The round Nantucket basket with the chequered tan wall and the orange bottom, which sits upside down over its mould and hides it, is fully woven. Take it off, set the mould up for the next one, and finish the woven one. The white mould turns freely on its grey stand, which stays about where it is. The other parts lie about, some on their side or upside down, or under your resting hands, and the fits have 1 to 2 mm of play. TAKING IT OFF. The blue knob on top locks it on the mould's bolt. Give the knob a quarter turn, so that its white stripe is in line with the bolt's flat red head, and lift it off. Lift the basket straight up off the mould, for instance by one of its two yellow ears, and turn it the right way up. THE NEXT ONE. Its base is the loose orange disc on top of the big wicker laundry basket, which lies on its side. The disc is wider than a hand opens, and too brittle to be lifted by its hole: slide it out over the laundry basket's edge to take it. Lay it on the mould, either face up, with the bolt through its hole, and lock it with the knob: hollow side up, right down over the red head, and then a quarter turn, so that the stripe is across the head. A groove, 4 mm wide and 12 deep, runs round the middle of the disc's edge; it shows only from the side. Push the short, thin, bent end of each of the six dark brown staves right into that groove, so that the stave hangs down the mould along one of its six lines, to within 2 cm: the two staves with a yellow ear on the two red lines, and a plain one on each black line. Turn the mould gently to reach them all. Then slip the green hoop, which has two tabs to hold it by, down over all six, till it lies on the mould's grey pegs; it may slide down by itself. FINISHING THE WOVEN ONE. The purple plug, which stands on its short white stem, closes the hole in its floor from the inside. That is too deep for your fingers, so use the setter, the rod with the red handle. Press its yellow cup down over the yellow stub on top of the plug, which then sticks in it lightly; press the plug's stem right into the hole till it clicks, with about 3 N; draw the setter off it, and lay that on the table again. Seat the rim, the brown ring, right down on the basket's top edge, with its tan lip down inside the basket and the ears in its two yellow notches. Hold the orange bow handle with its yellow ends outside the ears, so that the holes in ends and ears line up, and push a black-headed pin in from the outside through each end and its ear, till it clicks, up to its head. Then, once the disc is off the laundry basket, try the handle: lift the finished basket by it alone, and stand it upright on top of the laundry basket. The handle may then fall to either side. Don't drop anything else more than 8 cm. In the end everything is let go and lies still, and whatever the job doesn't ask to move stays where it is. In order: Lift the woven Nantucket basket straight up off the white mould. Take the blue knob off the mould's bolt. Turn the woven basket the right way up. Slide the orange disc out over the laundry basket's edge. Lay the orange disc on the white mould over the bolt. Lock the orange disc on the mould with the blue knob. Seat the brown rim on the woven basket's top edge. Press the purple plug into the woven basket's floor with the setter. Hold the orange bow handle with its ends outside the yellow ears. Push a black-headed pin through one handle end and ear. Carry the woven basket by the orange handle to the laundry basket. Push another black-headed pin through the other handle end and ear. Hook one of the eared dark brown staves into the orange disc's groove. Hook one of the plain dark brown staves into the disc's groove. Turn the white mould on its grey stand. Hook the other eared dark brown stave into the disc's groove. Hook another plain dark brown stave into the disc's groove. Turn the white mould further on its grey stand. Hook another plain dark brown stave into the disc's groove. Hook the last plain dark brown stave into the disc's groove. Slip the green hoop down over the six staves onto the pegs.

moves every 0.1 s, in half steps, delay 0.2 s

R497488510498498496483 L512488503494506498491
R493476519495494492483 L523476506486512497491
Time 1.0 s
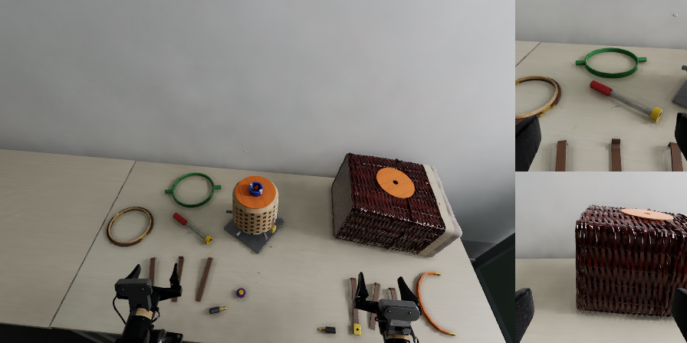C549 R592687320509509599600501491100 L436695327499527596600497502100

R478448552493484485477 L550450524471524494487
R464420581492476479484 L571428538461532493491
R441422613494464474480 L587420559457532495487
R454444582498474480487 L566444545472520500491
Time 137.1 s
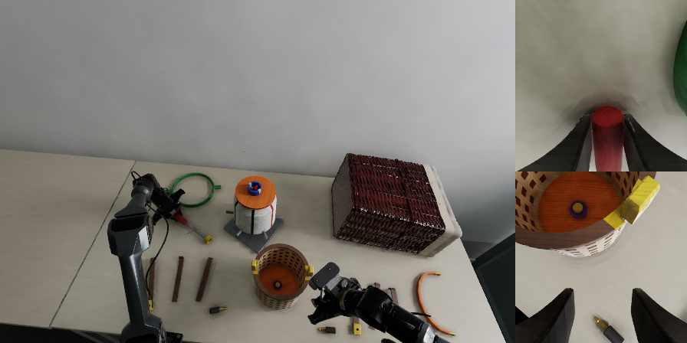C549 R551702311474590534583503556041 L429738395529595505558478578022

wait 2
R517506513500510496500 L500498498500500500515
R534514525497520490500 L500500500500500500515
R574528550493542483494 L498490500500500500512
R610538568492560475494 L494480498
R640542573490574471494 L496458498502508504500
R656540572488580473500 L498436498507514509500
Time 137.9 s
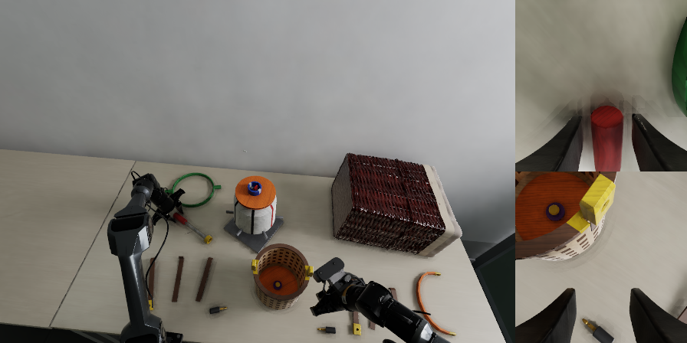C549 R558704316483592535590501543037 L429738396530595505558478578036

R668538563488582477495 L516418501516534523500
R667532559493582483500 L532412503523550532500
R669528553497580488495 L554412502527564542500
R668524549503580492500 L564416501528570546500
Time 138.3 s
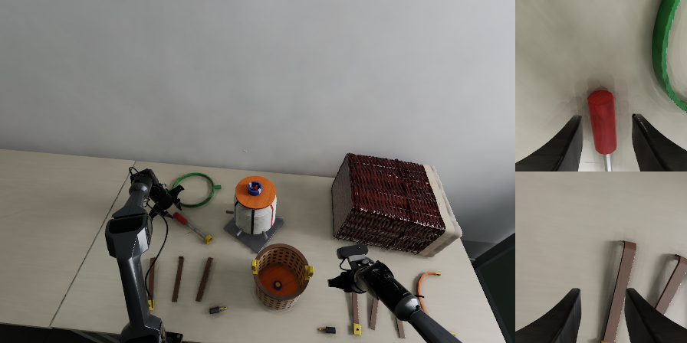C549 R583713326512596527599488498030 L429729396525597508566478572036

R672526539508578495500 L564416501532572548500
R671528531510576497500 L562414503534574547500
R673528526516572499500 L562412501534574547495
R673528526520570498500 L566410501536574545495
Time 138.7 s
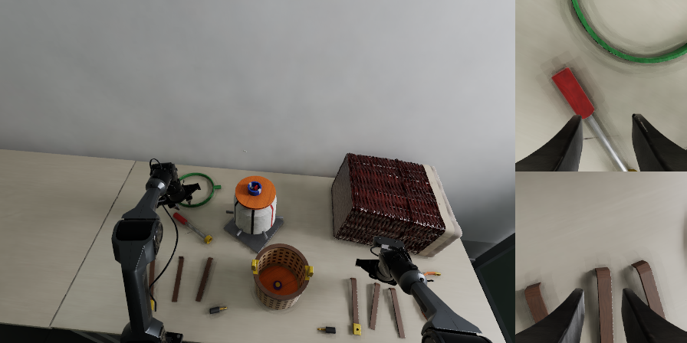C549 R611719333526595516587484453026 L440716396507598517592487537036

R667528531526566500500 L570406496536572545500
R661528535530562500500 L574404494538572545500
R627520534528546498500 L577402490538572545500
R595512531524532498500 L579402488538572543500
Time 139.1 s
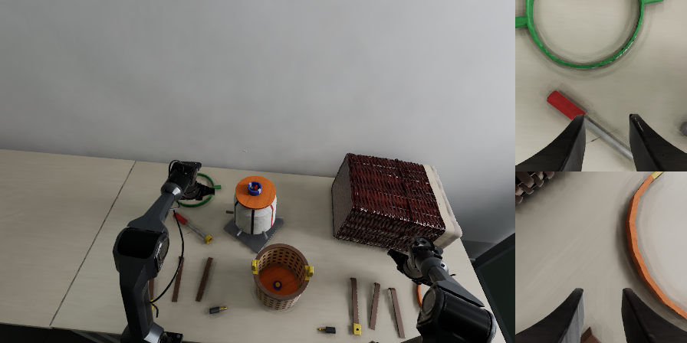C549 R638725336531594513560492420026 L451702395494594535600508496032

R554502522514516497500 L583400481540572543500
R527498514508506497500 L584400477540572543500
R513496509 L586400469542572545500
R509494507 L587402465542572545500
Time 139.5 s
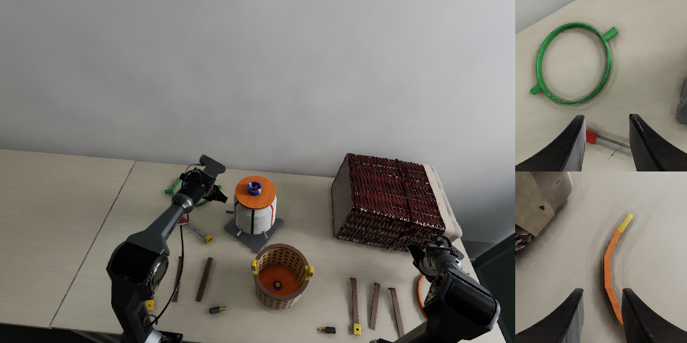C549 R652728340533593517544500410026 L464688392493583555585534460032

R509494507 L589402457544570545500
R508494505 L590404451544570543500
R506496506 L592404443546568543500
R502498504 L591406437546568543500
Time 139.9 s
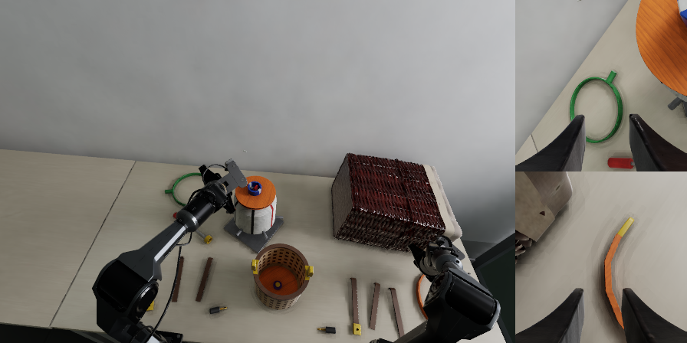C549 R653728340534592518544501410026 L478673386501568573553562442032

L590410427547568540500
L588414421549566540500
L584418415551564538500
L579424413549560536500
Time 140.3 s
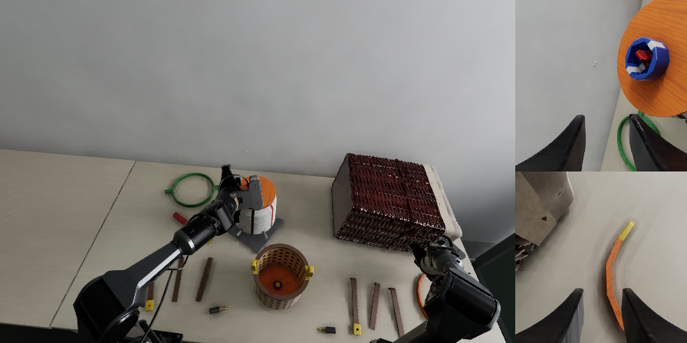C549 R653728341534592518543502410026 L493660376519552584513583446032

L561440429540548529500
L542454445532536520500
L522472468519520511500
L511482481510510503500
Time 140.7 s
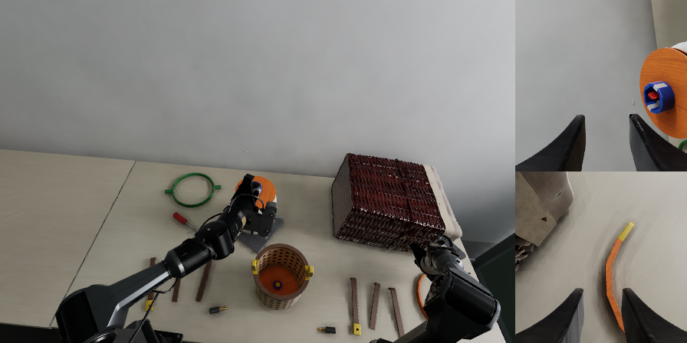C549 R653728341534592518544502410026 L504649364538537585482593468032

L505488490506504502500
L504488494
L504488494
L502490494
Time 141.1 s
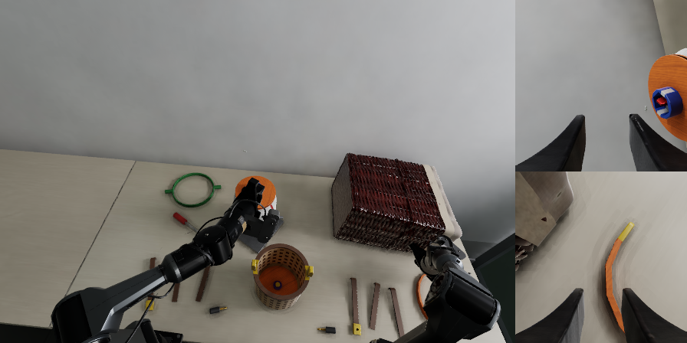C549 R653728341534592518544501410026 L506648361541534584477594474032

L502490496
L500494498
hold
hold
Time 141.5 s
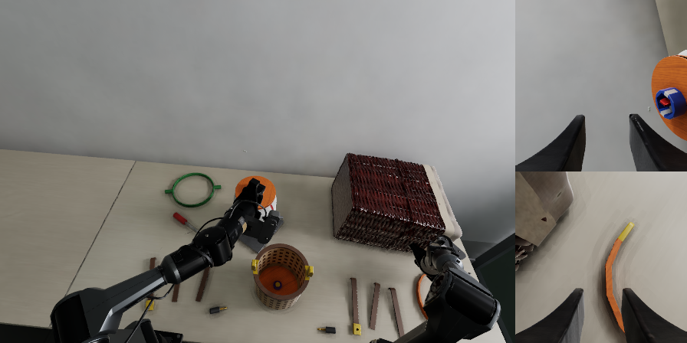C549 R653728341534592518544501410026 L507647361542533585476594476032

hold
hold
R504506500500500500495
R506512502500500500495
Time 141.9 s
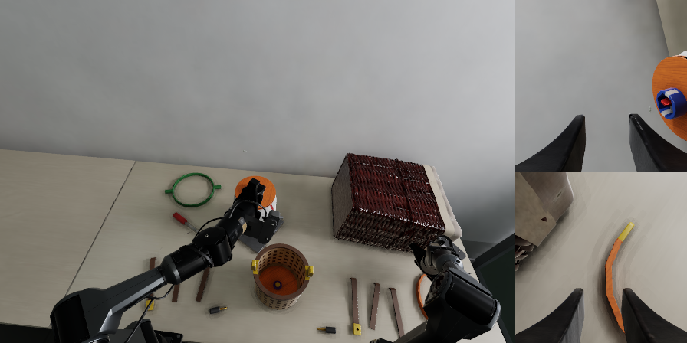C549 R653728341534592518544501410026 L507647361542532585477594476032

R512526503500498500495
R516534503
R516528501
R514524501
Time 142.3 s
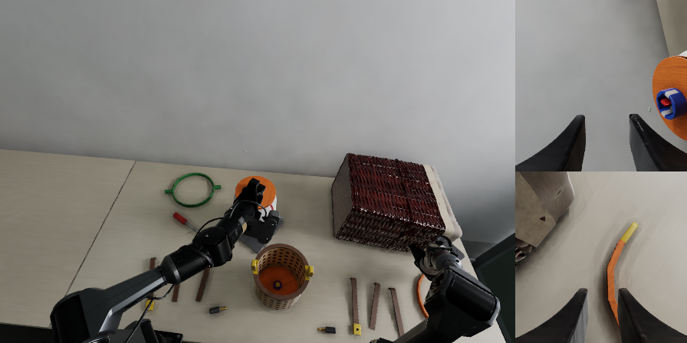C549 R654731341534592518544501410020 L507647361542532585477594476032

R514520501
R512520501
R512518501500500498500
R510516499
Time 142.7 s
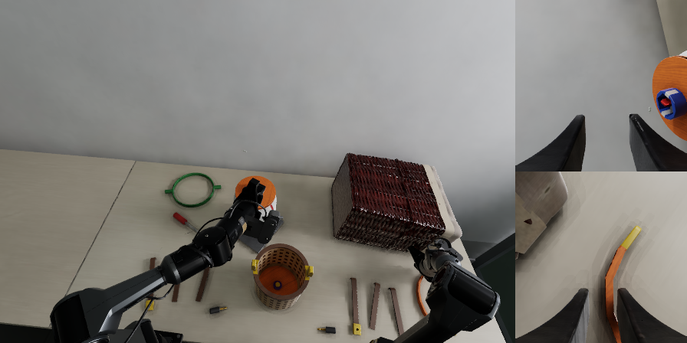C549 R656735342534592518545501411020 L507647361542532585477594476032

R510514499
R510514499
R508512497500500500500
R506506498
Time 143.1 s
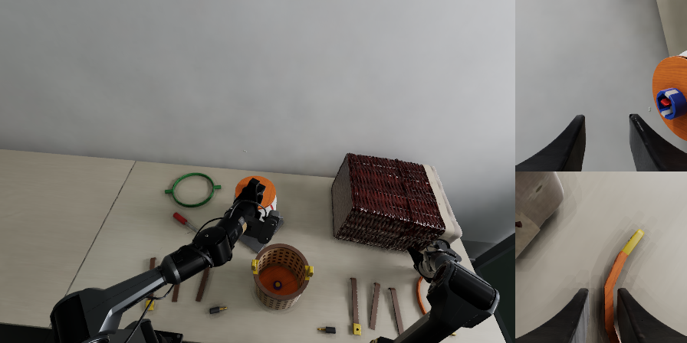C549 R657738342535592518545501411020 L507647361542532585477594476032

R504502498
R504500498
R504500498
R504500498
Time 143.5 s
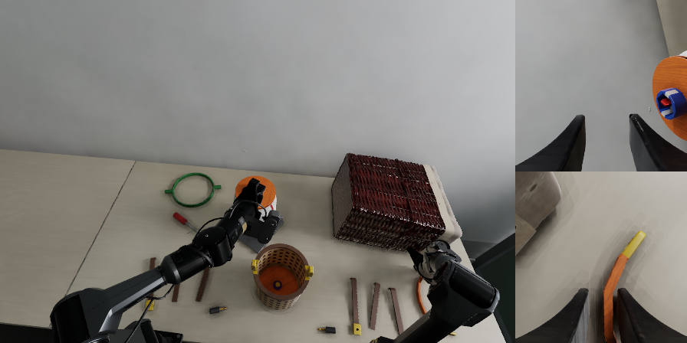C549 R658739342535592519546501411020 L507647361542532585477594476032

hold
hold
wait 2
R500500500500500500481
R498500500500500500481
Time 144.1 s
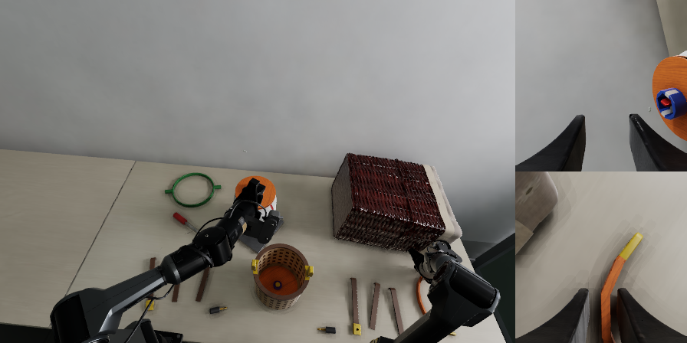C549 R658739342535592519545501411020 L507647361542532585477594476032

R498500500500500500494
R498500500500500500495
R498500500500500500495
hold
R500490500 L500498500
R502480500
R489454493496492496495
R479430488491484493495
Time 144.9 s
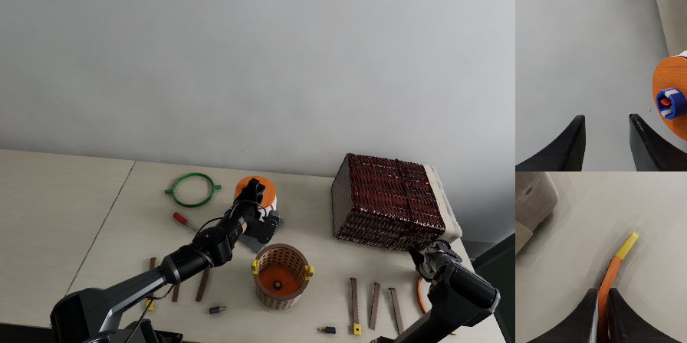C549 R658739342535592519545501411007 L507647361542533585477594475032

R454420476481466487495
R429422464471450482495
R414434457462436479495
R414442459458428475495
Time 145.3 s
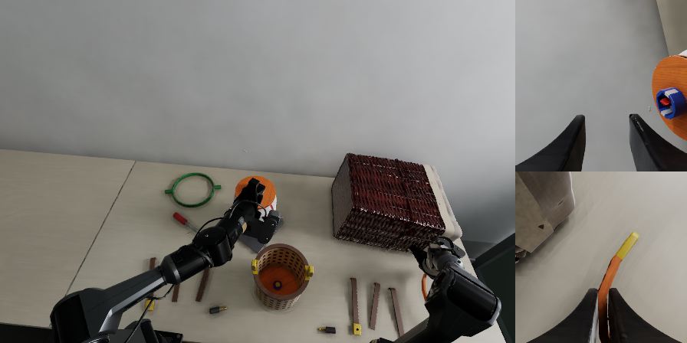C549 R655728341537591519556494417007 L507647361542533585477594475032

R421450464458424473495
R427456470458424473495
R432460479460424473495
R435464487462422471495
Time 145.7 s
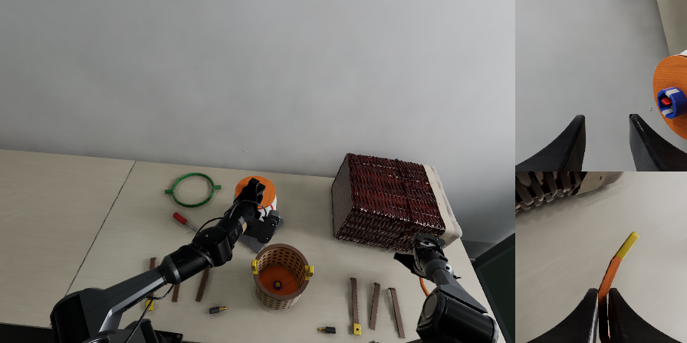C549 R641718336542589517581471449007 L507646361542532585476594476032

R437466495464422471495
R438466501464422471495
R438468507466422471495
R439470511465420469495
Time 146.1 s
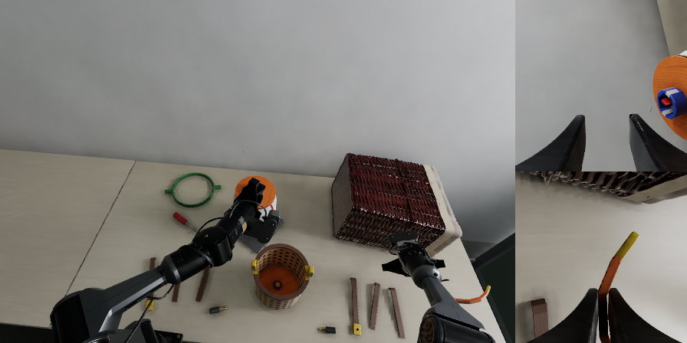C549 R630712336547586521588453495007 L507646361542532585476594476032

R437470517467420468495
R436470523469420468495
R432468527471420468495
R430464534475420466495
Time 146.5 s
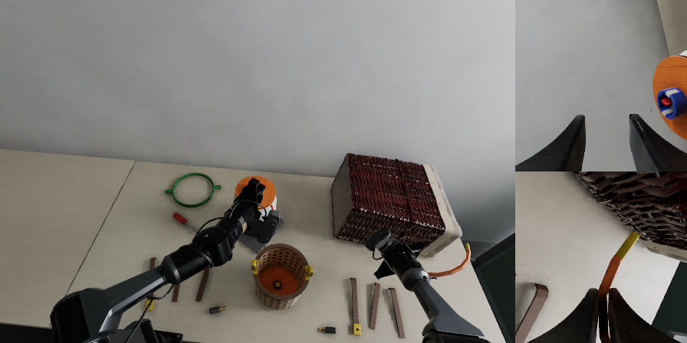C549 R619707340549582529571443542007 L507646361542532585476594476032

R425462540479420466495
R421462542479420466495
R413460545483420465495
R407462545483420463495
